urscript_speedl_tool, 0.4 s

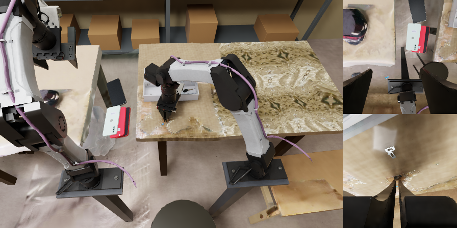R -12 764 485, 1 100 -1, 94 -1 -33, 5. L -340 473 498, -5 88 47, 100 1 8, 87. Camera 777, 1 83 55, 100 -1 0

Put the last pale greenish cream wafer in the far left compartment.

speedl(in_tool([0.016, -0.022, -0.160, 0.37, 0.23, -0.11]), a=5) # right
rq_move(255) # right
speedl(in_tool([0.000, 0.000, 0.000, 0.00, 0.00, 0.00]), a=5) # left
rq_move(0) # left
